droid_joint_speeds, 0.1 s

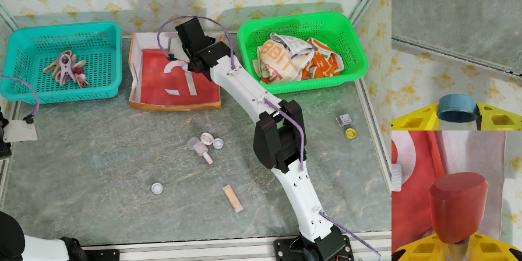R joints 29 146 136 -40 23 -56, 587 -45 113, 71 -5 -70, 68 -20 70, 17. L joints 27 93 81 -68 -17 97, 283 477 170, 5 34 -94, -95 -28 -15, 30. Camera 1 -2 858, 39 -1 -92, -6 -100 -1

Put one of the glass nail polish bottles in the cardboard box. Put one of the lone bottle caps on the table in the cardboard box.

[0.02, 0.16, -0.34, 0.24, 0.10, -0.11, 0.88, -0.22, 0.02, 0.09, -0.02, -0.01, -0.03, 0.74]
